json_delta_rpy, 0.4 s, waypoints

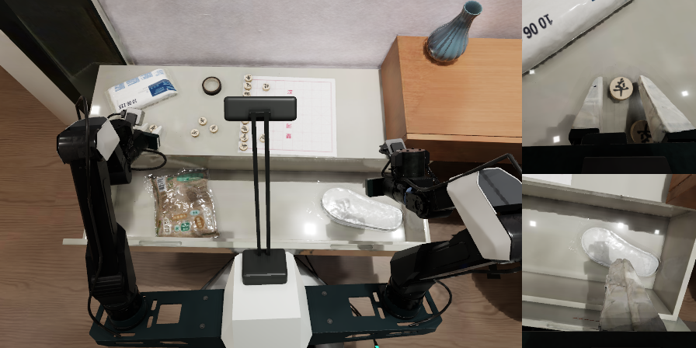R 236 -318 371, 48 4 -88, 9 -100 0, 0. L 452 328 300, 78 -21 -59, -26 -97 0, 40. Camera -27 -2 1230, 32 0 -95, -4 -100 -1

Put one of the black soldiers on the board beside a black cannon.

{"right": {"rotation": {"roll": 0.0, "pitch": -0.1, "yaw": 0.0}}, "left": {"position": {"x": 0.6, "y": -0.1, "z": -6.4}, "rotation": {"roll": 0.0, "pitch": 0.1, "yaw": 0.2}, "grip": 0.16}}
